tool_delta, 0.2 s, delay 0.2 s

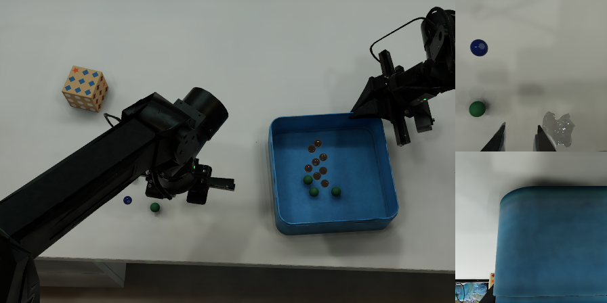R 199 817 429, -66 75 -4, 6 -1 -100, 3. L -91 811 284, -1 100 1, 99 2 -17, 22. Camera 872, -2 91 40, 100 2 0

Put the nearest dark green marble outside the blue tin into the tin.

R500500500500500500498 L491471512499498502499
